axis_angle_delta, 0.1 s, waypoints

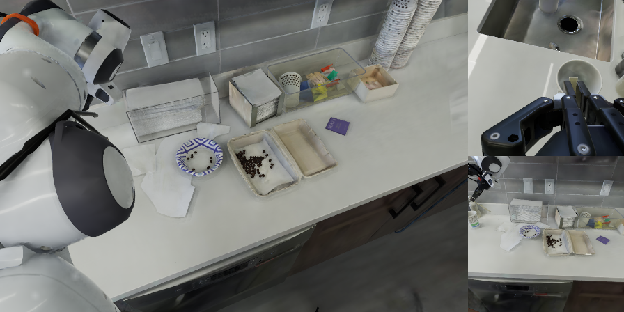R 564 285 408, -32 63 -70, 88 48 3, 10. Camera 23 -131 998, 59 -5 -80, -9 -100 0

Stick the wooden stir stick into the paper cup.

position: -0.5 7.2 3.3; rotation: 0.77 0.39 -0.50 19.5; gripper: 0.0
